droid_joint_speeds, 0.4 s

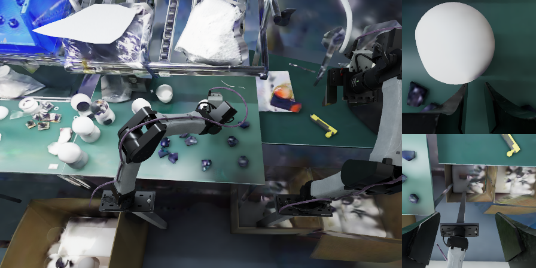R joints -12 84 110 -88 -6 -11, 265 -391 325, 47 0 -88, 0 -100 0, 87. L joints -54 118 80 -20 -38 -41, 348 16 61, 74 2 -67, 0 -100 -4, 26. Camera -172 37 886, 48 2 -87, 3 -100 -1

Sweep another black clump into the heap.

[0.00, 0.00, 0.00, 0.00, 0.00, 0.00, 0.00, -0.08, 0.19, 0.29, 0.10, 0.42, 0.50, 0.70]
